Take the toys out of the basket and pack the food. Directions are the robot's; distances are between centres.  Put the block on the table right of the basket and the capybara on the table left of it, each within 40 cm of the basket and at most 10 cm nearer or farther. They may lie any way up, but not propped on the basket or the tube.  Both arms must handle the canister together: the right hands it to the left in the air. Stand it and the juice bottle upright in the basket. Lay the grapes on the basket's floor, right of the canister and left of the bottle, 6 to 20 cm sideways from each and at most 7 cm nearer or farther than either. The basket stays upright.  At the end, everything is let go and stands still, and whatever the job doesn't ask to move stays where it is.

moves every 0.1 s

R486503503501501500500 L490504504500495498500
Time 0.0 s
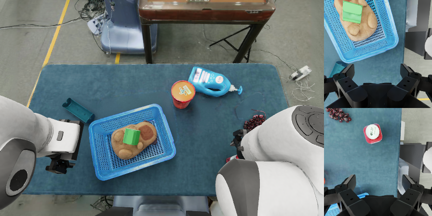C567 R550646263503600497500497400085e545559147 L425643271499600500497500400085e421559152

R471506507503502500500 L480508508501491497500
R458509510504503500500 L471511512501487495500
R463509508503502500500 L476512511500488496500
R461513507503503500500 L475515512500487496500
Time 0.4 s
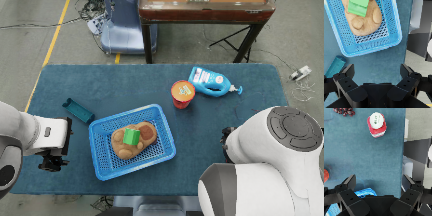C567 R540646266504600501499501400085e545559148 L417645273503600502507501400085e421559154

R460515508503504501500 L475516514500486495500
R455516510503504501500 L472517516500485495500
R465515507502503501500 L479514513500488495500
R463515508502503501500 L479514513500488495500
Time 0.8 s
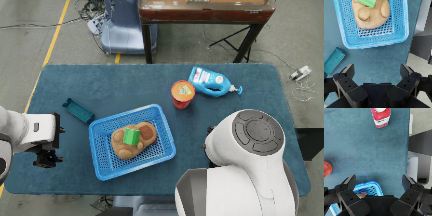C567 R530648268504600505497505400085e545558149 L410648275506600503518502402085e422557158

R461515509503504502500 L479513515500487494500
R455515511503504502500 L476513517500486494500
R464513508502504501500 L481510514500488495500
R462513509502504501500 L482509514500489496500
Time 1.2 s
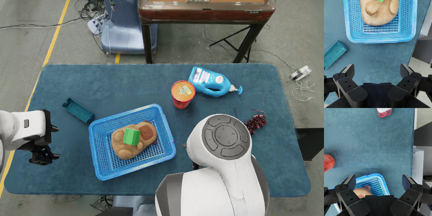C567 R520651270504600509495509401085e544557153 L404651278509599504528502404085e421555162

R459512511502504501500 L484508514500490496500
R453512513503504502500 L484508515500490495500
R462511511501503502500 L487507513500492496500
R460512511501503502500 L491506510499494497500
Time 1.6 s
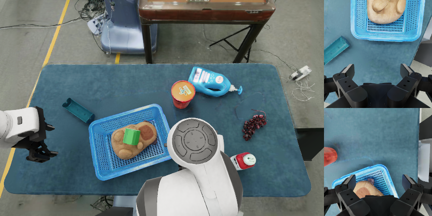C567 R509653273504599513493513401085e542555157 L400652280512599506535501406085e421554165

R458512512501504502500 L496504508499496498500
R452513514502505502500 L499503508500497498500
R461511510501504501500 L499502507500497498500
R460512511501503501500 L499502507
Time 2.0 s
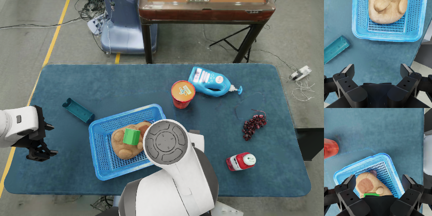C567 R498655275504599515490516402085e540554163 L400653280512599506537501407085e421554166

R459512513502503501500 L499502506
R454513515503504500500 L498502504
R465512513502503500500 L499502502
R464513514502503500500
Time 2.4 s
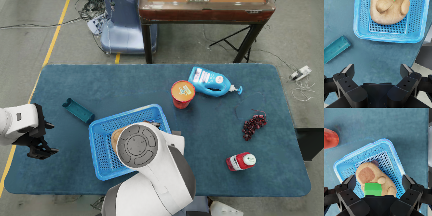C567 R486657277503598519488519403085e538553169 L399654282513599505538500408085e421553169

R463513517503504500500
R458513519503504500500
R466512515502503500500
R464512515501503500500
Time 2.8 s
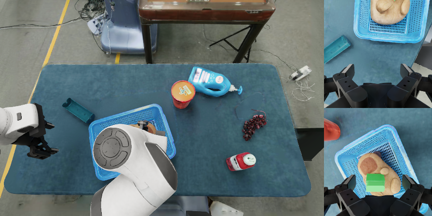C567 R475659280505597522486523404085e535552177 L399654282513599505538500408085e421553169

R466512515502503500500
R466512515502503501500
R467512514502503501500
R476510511
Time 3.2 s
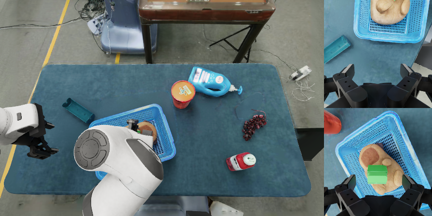C567 R467661282506597525484526405085e534552184 L399654282513599505538500408085e421553169

R480509511
R483508510
R484507509500502501500
R485507508
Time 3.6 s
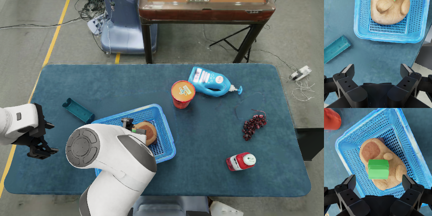C567 R462662284505596526483527405085e533553190 L399653282513599506538500408085e421553169

R486507507
R487507506500502500500
R488507506
R489507506
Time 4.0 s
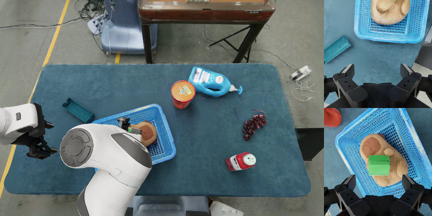C567 R459663285505596527482528406085e533553193 L399653282513599506538500408085e421554168

R492506505
R495505504
R498505503
R499504502
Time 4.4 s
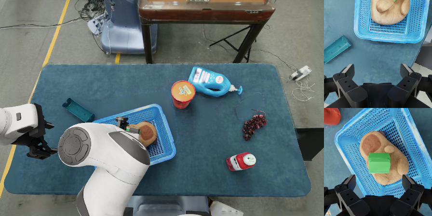C567 R458663286504596527482527406085e533553195 L399653282513599506538500408085e421554168

R500504502
R500504502
R500504502
R499503501
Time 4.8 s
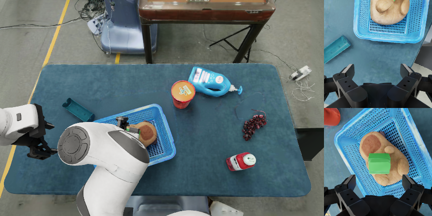C567 R458664286505596527481527406085e533553196 L399654282513599506538500408085e421554168

R499502501
hold
hold
hold
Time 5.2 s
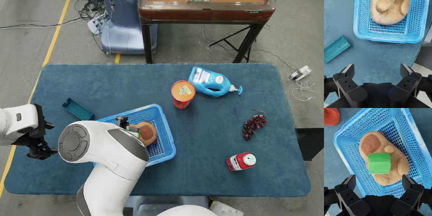C567 R457664286505596526481526405085e533554198 L399653282513599506538500408085e421554168

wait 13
R501514503502500500500
R501528506
R499537507
R497548509500499502500
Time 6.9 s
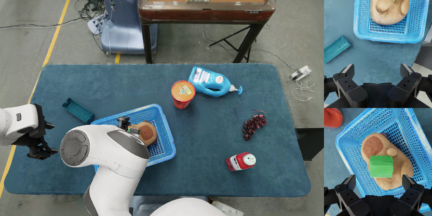C567 R459669288509595530482531407085e533555201 L399653282513599506538500408085e421554168

R495554511499499503500
R494546509498499504500
R493544508498500504500
R492542508498500503500
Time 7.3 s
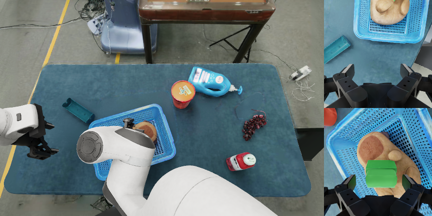C567 R461681291508595530482531407085e533558212 L399653282513599506538500408085e421554168

R491536508499499503500
R489532508498499503500
R488523506498499503500
R489515505498499503500
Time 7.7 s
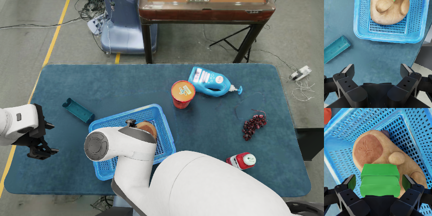C567 R461688293508595529482530406085e533561218 L399653282513599506538500408085e421554168

R489510503499499503500
R490507502499499503500
R490506501499500503460
R491506501499500503460
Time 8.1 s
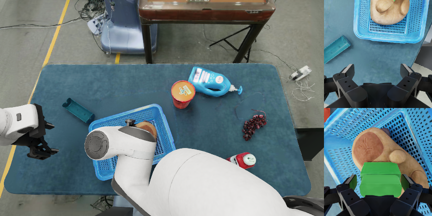C567 R460689293507595529482530406077e532561220 L399653282513599506538500408085e421554168

R492506501499500502460
R495505501499500501460
R497503501500500501460
R499502500500500501460
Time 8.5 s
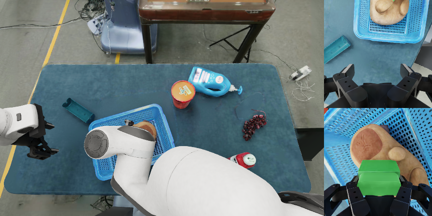C567 R458689293506596529481530406059e532562221 L399653282513599506538500408085e421554168

R499503499500500500460
R500502499500500500460
R500502499
R500502499
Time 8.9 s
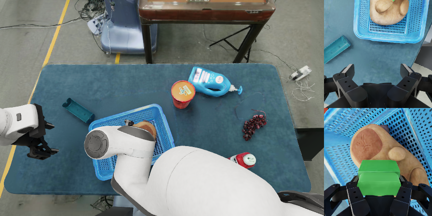C567 R458690293506595529481530406059e532562221 L399653282513599506538500408085e421554168

R500502499
R500502499
R500484499
R500467499
R500450498
R503436498
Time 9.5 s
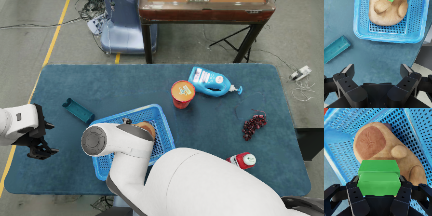C567 R456684294504596528480528406059e532561218 L399653282513599506538500408085e421554168

R508446497
R512462495501498497490
R513480493500498496490
R514492492498499496490
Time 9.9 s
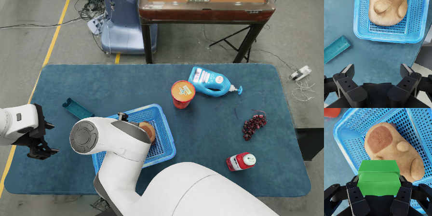C567 R455674295503595530480530407059e532558211 L399653282513599506538500408085e421554168

R514496492498499497490
R513496492498499497490
R511495493
R508494494
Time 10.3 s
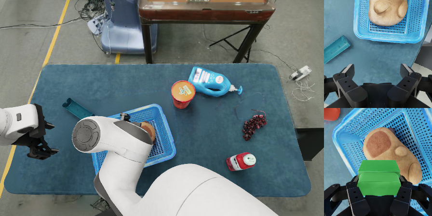C567 R457674294505596528481528406059e533557210 L399653282513599506538500408085e421554168

R504495496
R502496498
hold
hold
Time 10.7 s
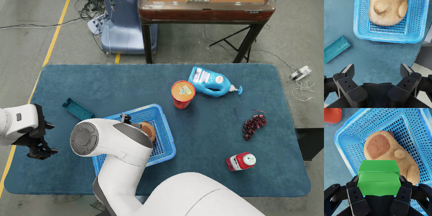C567 R458672293506596529482530406059e533556207 L399653282513599506538500408085e421554168

R499502501
R499502501
R498502501
R498502501
R498502501
R498502501
R498502501
R498502501
R498502501
R498501502
R498500502
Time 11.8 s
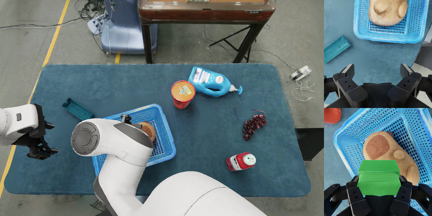C567 R459673293506596528482529406059e533556208 L399653282513599506538500408085e421554168

R498499502
R498499502
R498499502
R498499502
R498499501
hold
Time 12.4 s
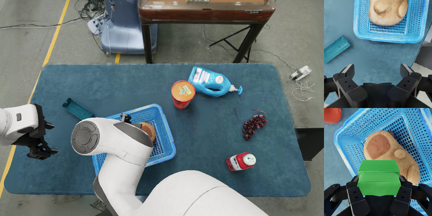C567 R458672293506596528482529406059e533556208 L399653282513599506538500408085e421554168

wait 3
R515499500498500501490
R529498499496500502490
R541497499495500502490
R552496498496500502490
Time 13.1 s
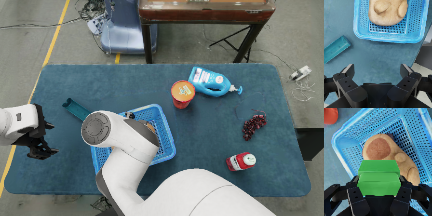C567 R463673294503597523481523405059e534556207 L399653282513599506538500408085e421554168

R558495495497500502490
R559495492497499501490
R560495491497499501490
R560495491497499501490
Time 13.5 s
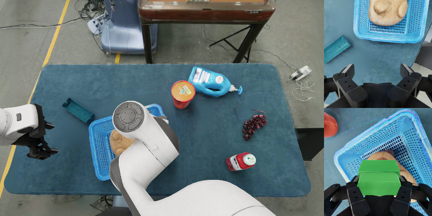C567 R477673295499599517481517403059e536554200 L399653282513599506538500408085e421554168

R559495491497500501490
R559496491497500501490
R559497490496500501490
R558497489496500502490
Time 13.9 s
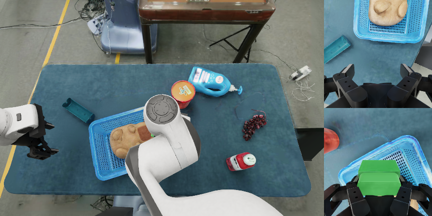C567 R493672295496599513480512403059e537552194 L399653281513599506538500408085e421554168

R558498488495500502490
R558497488495499501490
R556497487494499501490
R554502487494499502490
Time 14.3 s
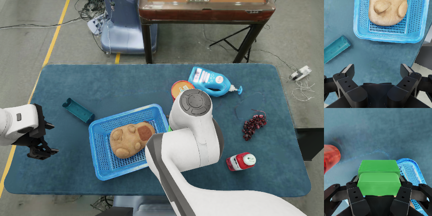C567 R509673295494599508481507402059e539552191 L399653281513599506538500408085e421554168

R552507487494500502490
R541508488495500502490
R532519488496500501490
R523529488496500501490
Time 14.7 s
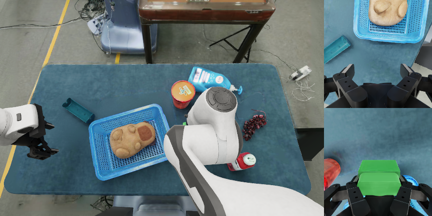C567 R521676294492600504480502402059e541552192 L399653281513599506538500408085e421554168

R514528490497500501490
R509536493
R506542495
R504544496
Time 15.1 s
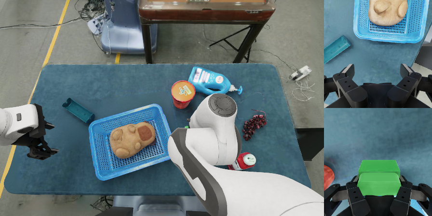C567 R523685292491600502480501402059e542553199 L399653281513599506538500408085e421554168

R504548496
R504548496
R504545497
R505540497
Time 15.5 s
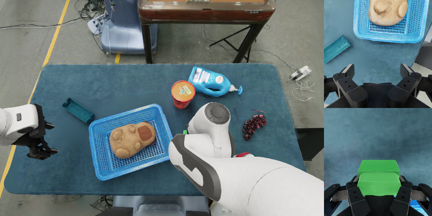C567 R523698292491600502482500402059e544556209 L399653281513599506538500408085e421554168

R504533498
R504527498
R502521499
R501516499
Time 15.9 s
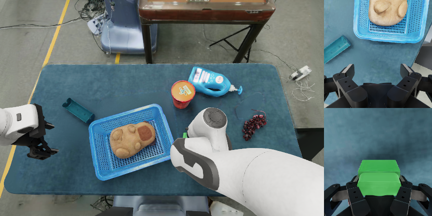C567 R524707291491600502482500402059e546559217 L399653281513599506538500408085e421554168

R501513500
R500511500
R500510500
R499510501
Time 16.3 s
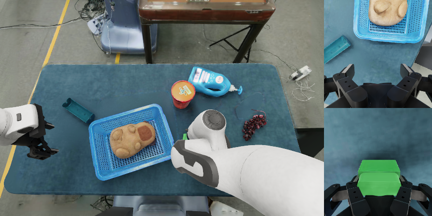C567 R524710291491600502482500402059e546560220 L399653281513599506538500408085e421554168

R499510501
R499507501
R499504501
R499502501
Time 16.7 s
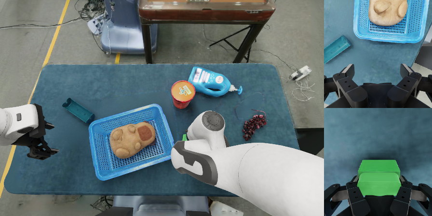C567 R524712291491600501482500402059e546561222 L399653281513599506538500408085e421554168

hold
hold
hold
hold
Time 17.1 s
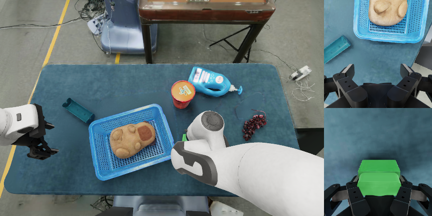C567 R524712291491600502481500402059e546561222 L399653281513599506538500408085e421554168

hold
hold
hold
R501500500500499500526
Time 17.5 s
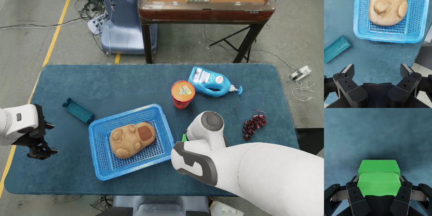C567 R524712291492600502480500402059e546561222 L399653281513599506538500408085e421554168

R500500500500499500526
R500500500500500500526
R500500500500500500519
R500500500500500500511
